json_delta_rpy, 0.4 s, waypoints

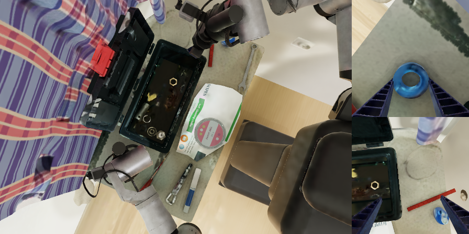R 462 -300 193, 43 -4 -90, -8 -100 0, 102. L 546 196 19, 24 20 -95, 64 -77 0, 60. Camera 398 19 984, 3 -6 -100, -93 -38 0

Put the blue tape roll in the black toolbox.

{"right": {"position": {"x": 0.1, "y": 0.0, "z": 0.0}, "rotation": {"roll": 0.0, "pitch": 0.1, "yaw": 0.0}, "grip": 1.00}, "left": {"position": {"x": -3.0, "y": 0.9, "z": 12.6}, "rotation": {"roll": 0.0, "pitch": 0.1, "yaw": 0.1}, "grip": 0.18}}
